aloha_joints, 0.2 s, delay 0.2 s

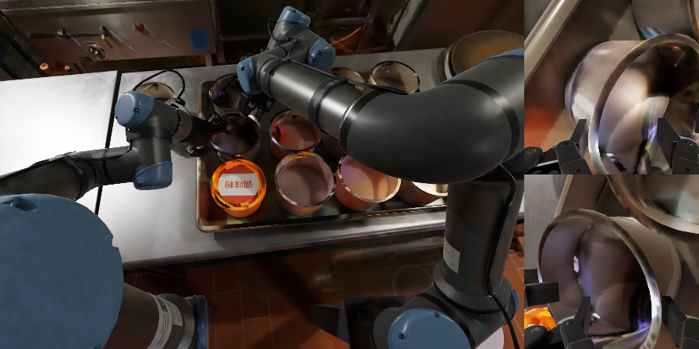R joints -61 -128 -78 -75 124 -15, 582 33 115, -39 41 -82, 53 -63 -57, 63. L joints -82 -98 -131 -25 62 -39, 512 116 111, 32 -44 -84, 58 -61 54, 62. Camera 78 -4 766, 44 0 -90, -1 -100 0
[-1.430, -1.708, -2.281, -0.434, 1.076, -0.686, 0.70, -1.069, -2.226, -1.354, -1.306, 2.161, -0.269, 0.71]

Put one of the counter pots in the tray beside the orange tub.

[-1.430, -1.716, -2.285, -0.417, 1.068, -0.685, 0.70, -1.067, -2.233, -1.357, -1.300, 2.168, -0.272, 0.70]
